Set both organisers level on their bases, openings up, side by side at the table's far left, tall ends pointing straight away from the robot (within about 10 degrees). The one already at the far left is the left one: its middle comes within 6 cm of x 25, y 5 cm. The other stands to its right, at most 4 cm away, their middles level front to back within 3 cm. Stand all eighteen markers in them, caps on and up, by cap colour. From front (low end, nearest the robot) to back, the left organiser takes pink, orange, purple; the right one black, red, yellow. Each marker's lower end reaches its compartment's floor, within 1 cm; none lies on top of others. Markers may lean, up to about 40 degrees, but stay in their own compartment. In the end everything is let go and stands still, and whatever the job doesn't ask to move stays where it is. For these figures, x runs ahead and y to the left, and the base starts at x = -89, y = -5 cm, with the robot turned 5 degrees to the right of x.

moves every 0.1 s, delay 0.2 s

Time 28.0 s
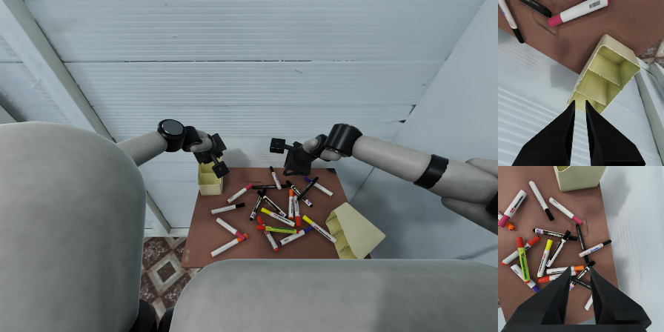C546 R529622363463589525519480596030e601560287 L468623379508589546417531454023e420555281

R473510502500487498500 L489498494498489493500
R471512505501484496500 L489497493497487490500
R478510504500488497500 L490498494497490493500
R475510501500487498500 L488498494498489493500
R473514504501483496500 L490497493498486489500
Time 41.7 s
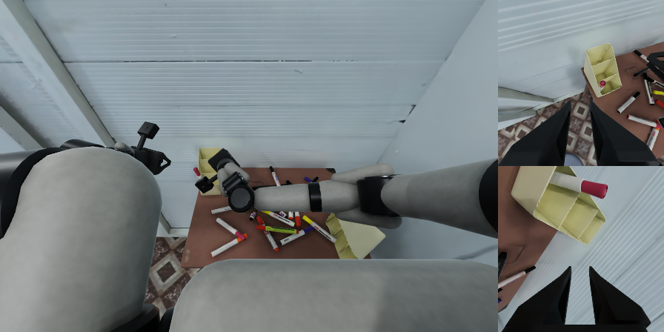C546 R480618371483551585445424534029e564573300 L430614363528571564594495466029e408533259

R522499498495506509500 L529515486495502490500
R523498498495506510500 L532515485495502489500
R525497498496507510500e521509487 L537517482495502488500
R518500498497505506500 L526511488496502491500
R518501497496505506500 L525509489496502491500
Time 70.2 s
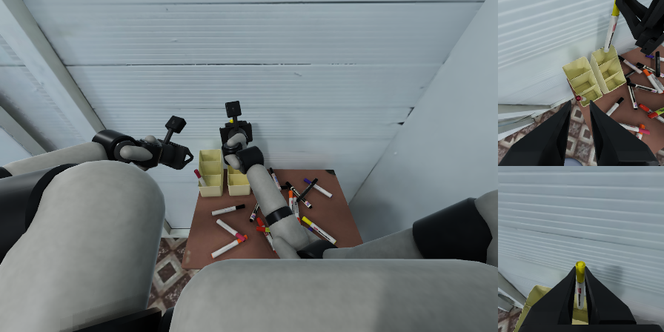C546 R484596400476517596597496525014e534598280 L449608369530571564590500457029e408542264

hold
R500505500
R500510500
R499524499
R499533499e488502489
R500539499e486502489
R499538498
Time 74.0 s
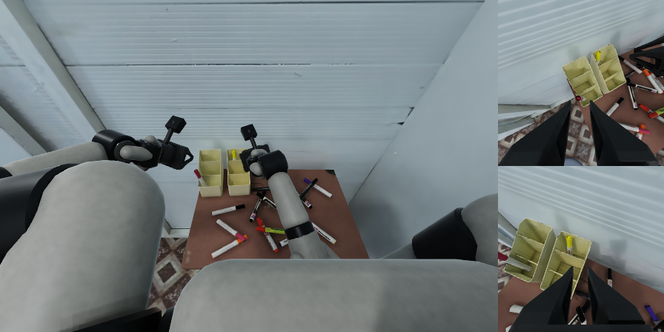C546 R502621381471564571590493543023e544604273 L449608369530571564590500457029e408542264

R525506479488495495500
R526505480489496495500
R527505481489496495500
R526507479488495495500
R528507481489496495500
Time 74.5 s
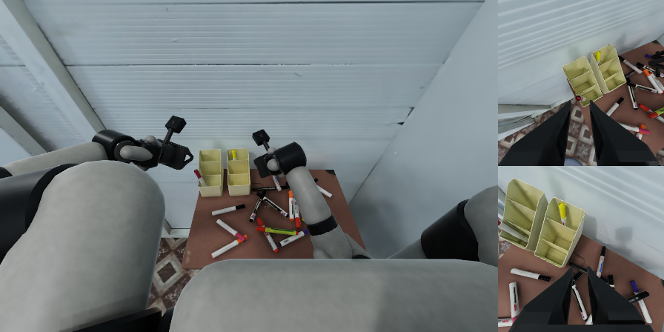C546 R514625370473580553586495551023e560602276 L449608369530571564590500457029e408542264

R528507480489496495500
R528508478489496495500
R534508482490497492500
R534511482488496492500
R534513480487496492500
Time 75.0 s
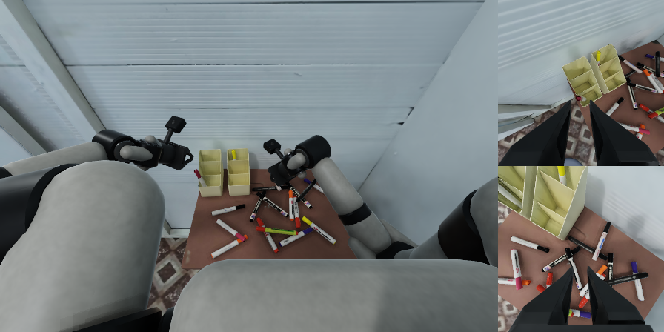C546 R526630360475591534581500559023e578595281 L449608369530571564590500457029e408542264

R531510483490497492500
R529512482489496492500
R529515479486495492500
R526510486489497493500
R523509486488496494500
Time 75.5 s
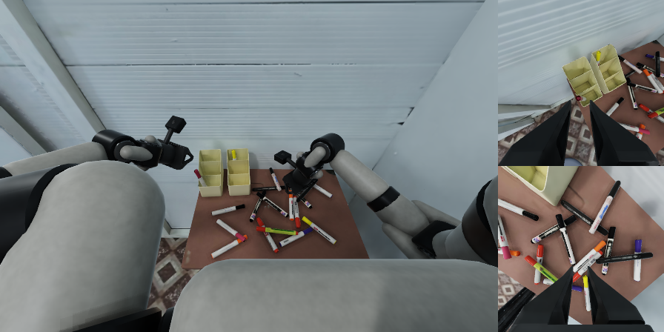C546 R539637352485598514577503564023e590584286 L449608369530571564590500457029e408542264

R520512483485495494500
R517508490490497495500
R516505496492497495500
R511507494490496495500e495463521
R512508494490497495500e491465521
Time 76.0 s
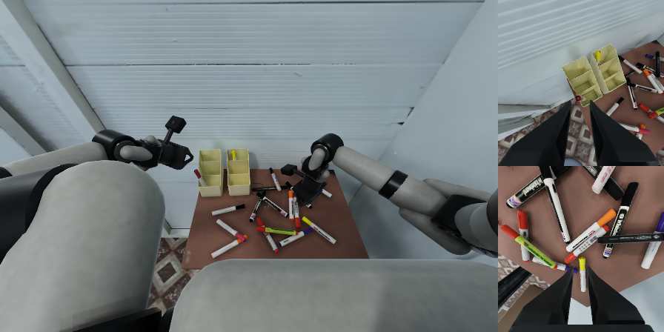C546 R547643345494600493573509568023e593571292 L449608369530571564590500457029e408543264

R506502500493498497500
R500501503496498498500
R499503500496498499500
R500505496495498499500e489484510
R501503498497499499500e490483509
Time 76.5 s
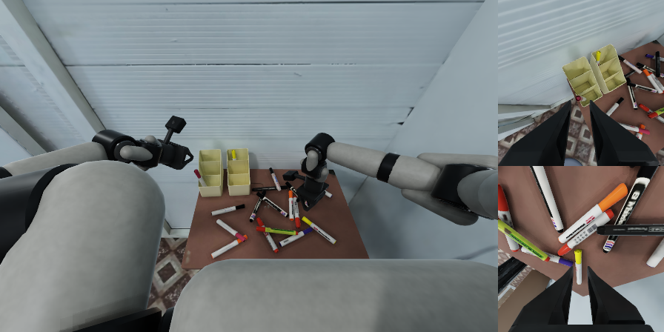C546 R551648342501598480571513569023e589560299 L449608369530571564590500457029e408543264

R499500502
R497502502499499500500
R499503499
R499501498
Re497493503
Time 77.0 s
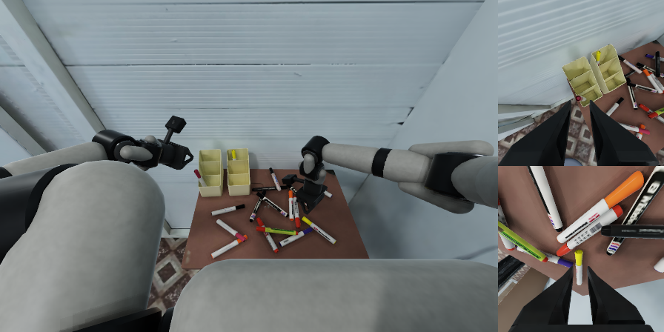C546 R552650342504597476570515570023e586556302 L449608369530571564590500457029e408543264

Re497493503
R500498502
R499498502
R499499499
hold
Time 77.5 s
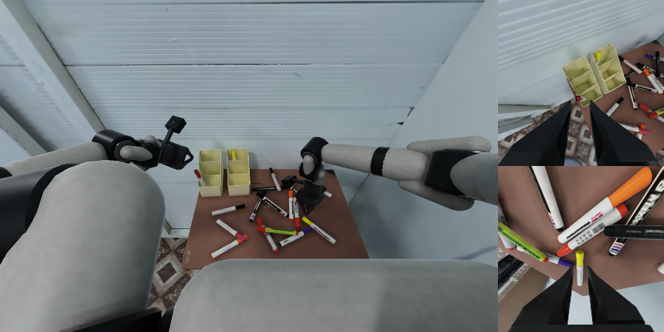C546 R552651342503597476570515570023e585556303 L449608369530571564590500457029e408543264

hold
R501508496502500498500
R503517493503500496500
R501524488502500497500
R499523489502499497500
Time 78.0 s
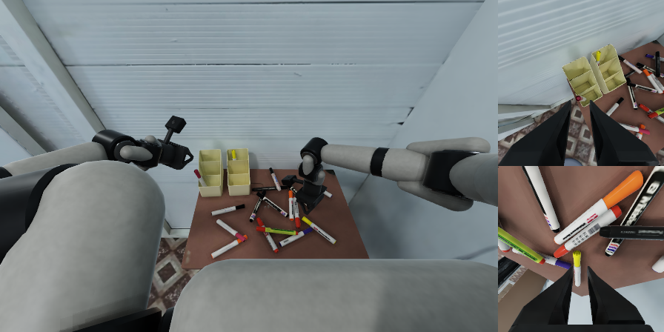C546 R553653342507598479570510570023e585557302 L449608369530571564590500457029e408543264

R497515493e495503500
R497508497e495496503
R501501501501500500477
R501498504501501500477
R500498502501501501487
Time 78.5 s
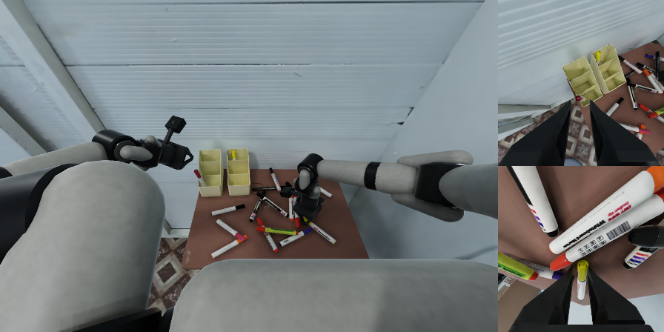C546 R553661338510598481570507571014e584561301 L449608369530571564590500457029e408543264

R500499501500500501487
R500499501500500500487
R499493501501500501490
R501488500
R498479502503499504490
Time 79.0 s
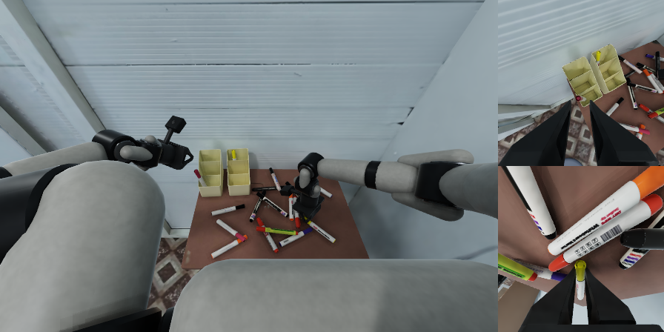C546 R551659338508598481570508571014e586559301 L449608369530571564590500457029e408543264

R499474505506499507490
R497472509509498510490
R496473512512498512490e526474488
R489471515513499513490e523476488
R486469517513499512490
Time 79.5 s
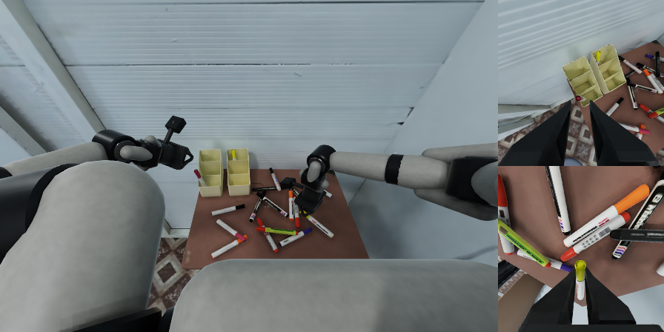C546 R548648342493600494566509574014e593554298 L449608369530571564590500457029e408543264

R480467522514499512490
R476464527515500512490
R472463530515501511490
R470463531515502510490
R468464531514502509490
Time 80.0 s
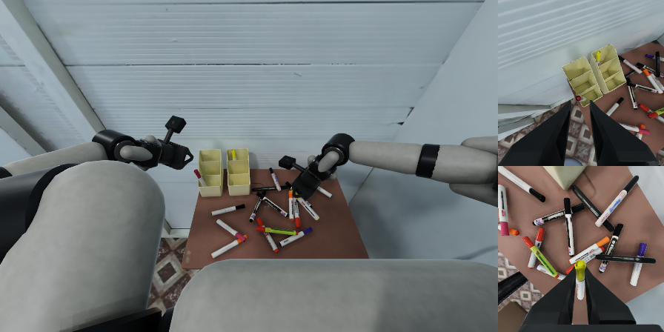C546 R537632353472594518564504576014e600547294 L449608369530571564590500457029e408543264

R466465531514503509490
R463466532514504509490e490513508
R459466531513504509490e487517510
R460472529512505509490
R461474529512506509490
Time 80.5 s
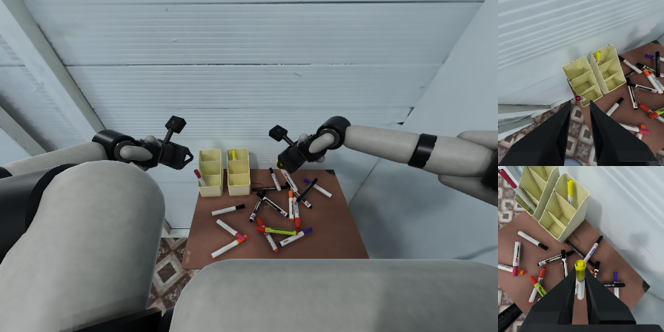C546 R522613372462581545571494570014e597550297 L449608369530571564590500457029e408543264

R468479527511507508490
R474480524510507506490
R477485521508506506490
R475488518507508507490e458578490 L500497500
R471490515507508508490e451573489 L499498501
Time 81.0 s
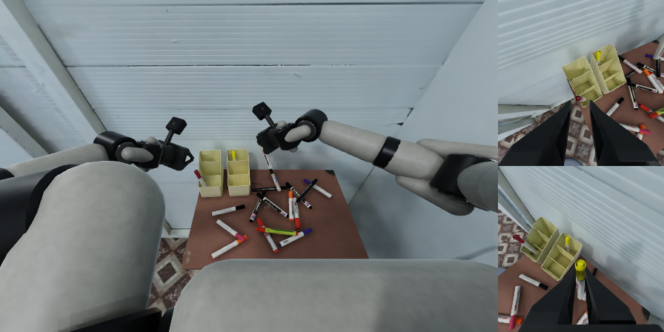C546 R508600389461562568581488558014e583565299 L449608369530571564591500458029e408543264

R468497504503504510490e461544494
R473495506504505509490e467529496
R484491515506508508490e468525497
R487498513505508507490 L500502500
R489506504502504504490 L501502499
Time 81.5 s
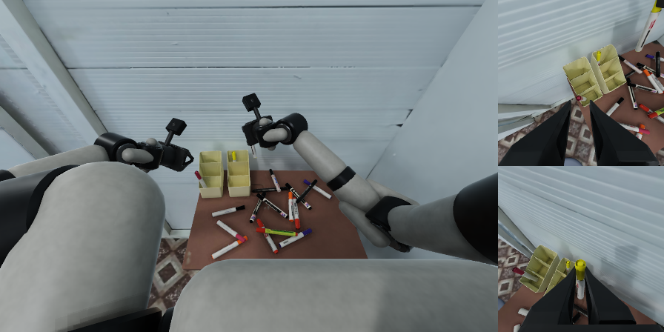C546 R498596392463550579589493545014e566586292 L447610367530571564590500457029e406544262

R492503504503505504490
R492500507504507506490e473518489
R491504505503506507490e472517488
R492505504502505506490
R494504501501502504490
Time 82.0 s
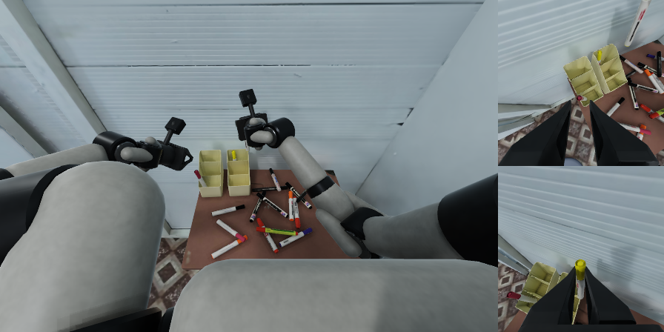C546 R494594398467541585593498537014e556591293 L448609369530571564591500458029e408543264

R495504502502504505490
R496504504504508507490e473514485
R496507503503507506490e470514484
R495508500501504506490
R496506500501503505490
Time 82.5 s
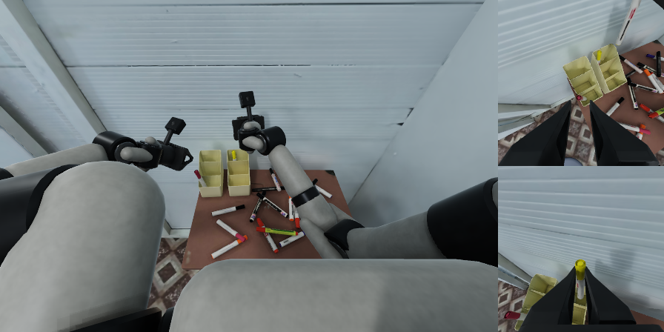C546 R492595400472534590596505528014e548595289 L448609369530571564591500458029e408543264

R498504500501502503490
R499505500e491504495
R500504500e492504496
R498503499
R498502499
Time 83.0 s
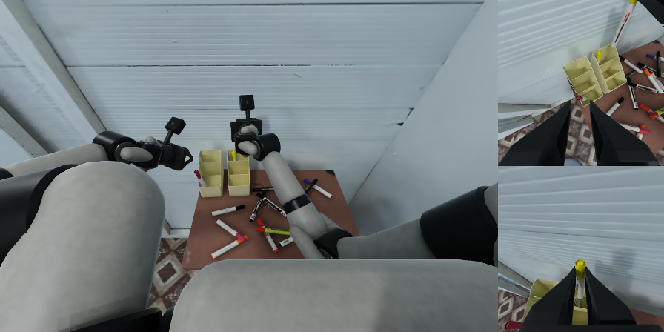C546 R492596400474531592597508524014e543597286 L448609369530571564591500458029e408543264

R498502499
R499502499
hold
hold
hold
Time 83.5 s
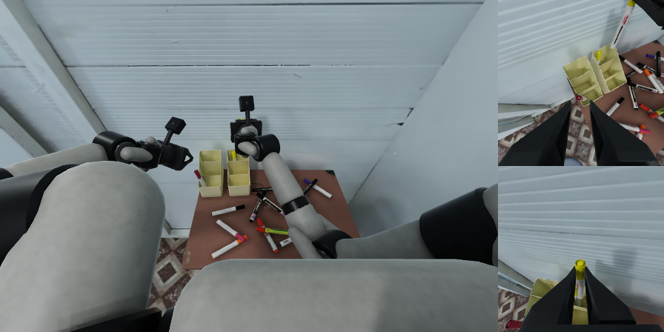C546 R491597400473531591596509525014e542597285 L448609369530571564591500458029e408543264

hold
R499505500
R498510501
R498523501500499500490
R498535500e488508488
R501542499e485509484
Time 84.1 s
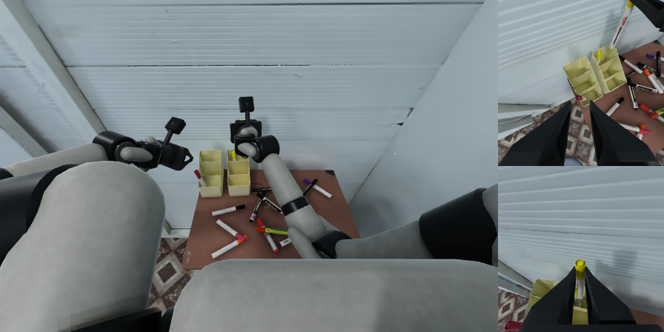C546 R490598400472530591596510526014e541598284 L448609369530571564591500458029e408543264

R498545498
R497528499
R500526499
R500530500e489503493
R500536500e487502493
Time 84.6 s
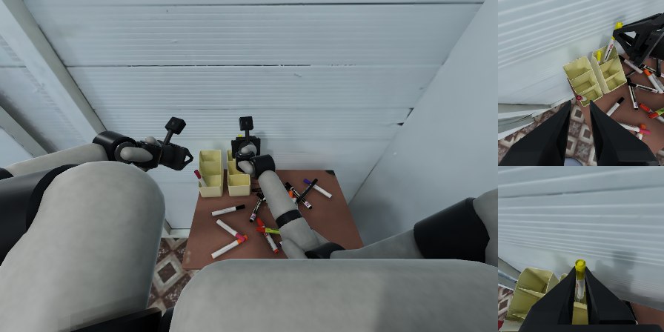C546 R491616401473530591596509526014e537600280 L448609369530571564591500458029e408543264

R498534497
R496519498
R497509500
R499504501500499500514
R499504500499499499510e495501498
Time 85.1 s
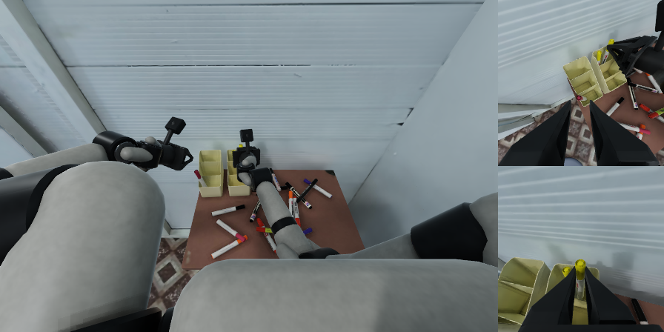C546 R491626400473531591596509526014e535600278 L448609369530571564591500458029e408543264

R500504500500500499508e495501498
R500503499
R500504499
R500503499
R501499497
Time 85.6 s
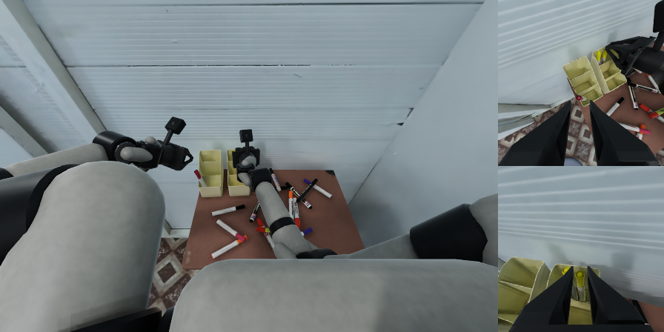C546 R490626400472531591596509526023e534601277 L448609369530571564591500458029e408543264

R502496494
R504490488499498498500
R505490483497496496500
R508492479496493492500e510512483
R507494475496491489500e515511484
R509498471496490487508
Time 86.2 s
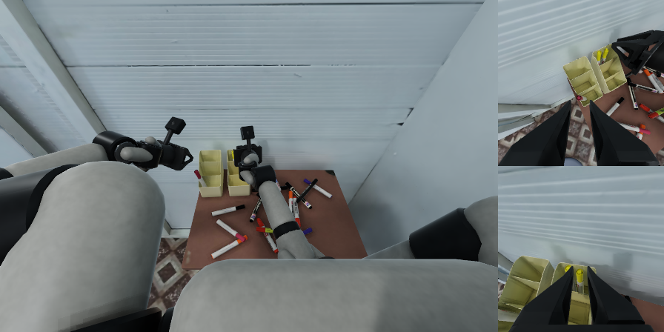C546 R493620393469536588594503533023e539604272 L448609369530571564591500458029e408543264

R509502468495488485508
R512506466495489485505
R512503467496489486500
R508503477497492490500
R510505478498493491500
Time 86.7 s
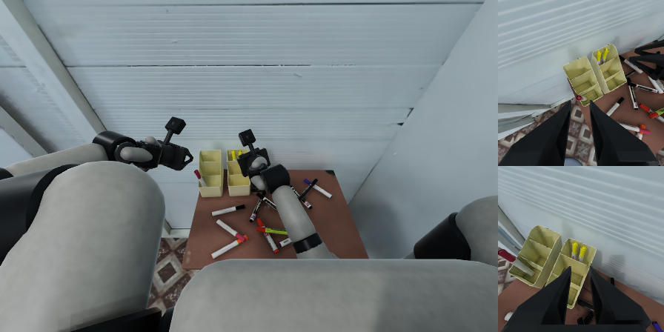C546 R496620378463550578586487549030e550607267 L448609369530571564591500458029e408543264

R510506470497492489500
R509506472497492490500
R511509473497492490500
R512509470497492489500
R510508470497492490500
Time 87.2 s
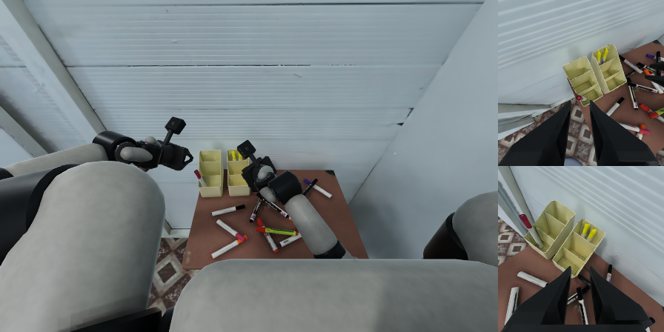C546 R501623363462561569575476562030e565606264 L448609369530571564591500458029e408543264

R510510471497492490500
R512511470497492489500
R511511471497492490500
R512512472497492489500
R513513471497492488500
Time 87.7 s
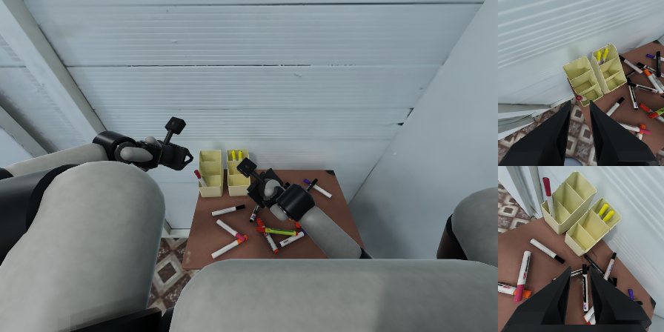C546 R504627349463570561562470573030e578603263 L448609369530571564591500458029e408543264

R510512475497493490500
R511513476497492489500e523483510
R511514473497490488500e524479514
R511510482498493490500
R512511486498493489500
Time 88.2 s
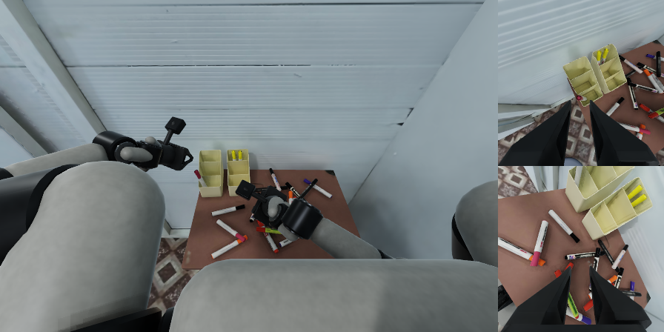C546 R507634333467580550542465584030e588596266 L448609369530571564591500458029e408543264

R510514484498492488500
R507513487498493491500
R510515493497494490500
R507513495498493490500
R506513495498493490500
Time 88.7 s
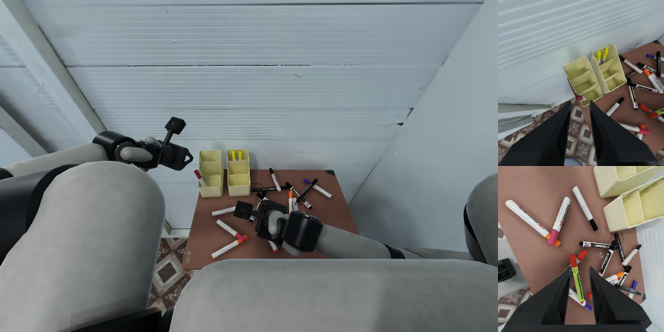C546 R510640326475587542526464590030e593589271 L448609369530571564591500458029e408543264

R504511498498495492500
R502508503500497495500
R501507503500497496500
R501509501499497496500e497493513
R500505502500498497500
